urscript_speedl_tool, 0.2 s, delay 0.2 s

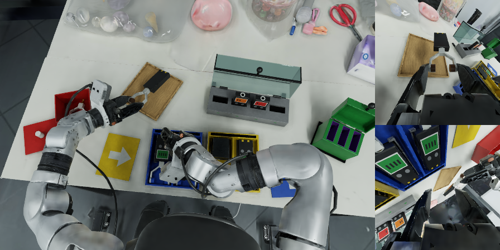R -38 595 194, -38 70 61, -81 -57 15, 45. L -149 620 297, 70 40 59, 71 -43 -55, 54. Camera 692, 0 94 35, 100 0 0

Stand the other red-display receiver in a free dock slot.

speedl(in_tool([-0.069, 0.024, -0.016, -0.55, -0.30, 0.34]), a=5) # right
rq_move(123) # right
speedl(in_tool([0.000, 0.073, -0.011, -0.46, -0.02, -0.55]), a=5) # left
rq_move(128) # left
